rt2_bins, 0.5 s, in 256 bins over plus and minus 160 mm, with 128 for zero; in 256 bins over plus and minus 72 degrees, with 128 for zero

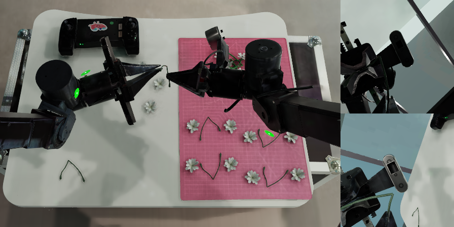R 378 -23 204, 26 94 -22, 28 -29 -91, 1. L 375 9 239, 34 -94 3, 71 27 65, 3. Camera 0 -4 845, 42 -2 -91, -2 -100 1

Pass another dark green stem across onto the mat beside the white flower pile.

0 128 128 128 128 128 128 255 128 128 128 128 128 128 206
